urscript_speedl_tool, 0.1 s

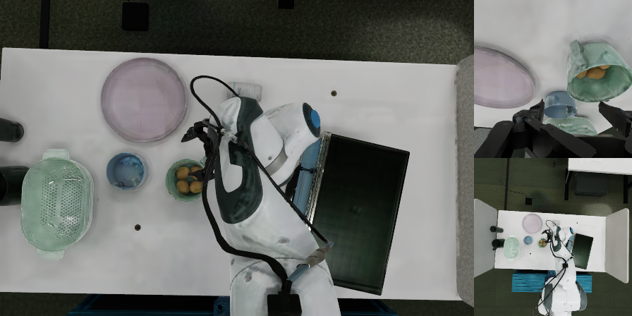R -120 805 33, -68 72 -16, 23 -1 -97, 83. Camera 935, 3 100 4, 100 -3 0

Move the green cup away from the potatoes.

speedl(in_tool([0.000, 0.000, 0.000, 0.00, 0.00, 0.00]), a=5)
rq_move(0)
